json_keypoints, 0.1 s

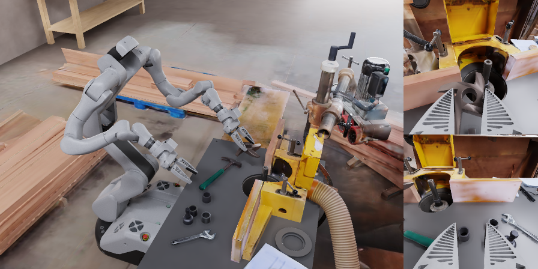R 462 -263 161, 83 -1 -56, -2 -100 0, 61. L 657 65 169, 75 -24 -62, -31 -95 -1, 64. Camera 955 -1459 1288, -29 77 -56, 94 35 0
{"right": {"points": [361.9, -261.5, 227.4, 462.4, -222.8, 160.6, 460.9, -303.8, 160.5]}, "left": {"points": [567.3, 93.7, 243.6, 643.9, 24.9, 169.0, 670.4, 104.9, 170.0]}}

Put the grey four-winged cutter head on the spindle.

{"right": {"points": [362.0, -261.3, 227.5, 462.4, -222.0, 160.6, 460.8, -304.2, 160.5]}, "left": {"points": [587.4, 36.1, 256.1, 672.9, -13.8, 184.9, 686.1, 27.6, 185.0]}}
